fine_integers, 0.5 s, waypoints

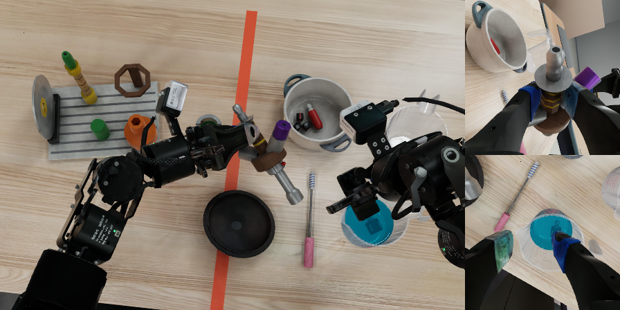R 280 -180 153, 15 19 -97, 58 -81 -7, 34. L 338 -25 154, 51 -83 -21, -25 -38 89, 19. Camera 58 -32 897, 31 4 -95, 12 -99 0
27959,-18049,15282,-28497,-9062,-3089,3400,33755,-2456,15389,18376,1197,6923,1931

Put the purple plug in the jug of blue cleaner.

32872,-7925,22091,-27149,-1796,-4645,4032,33745,-2464,15378,18382,1179,6927,362
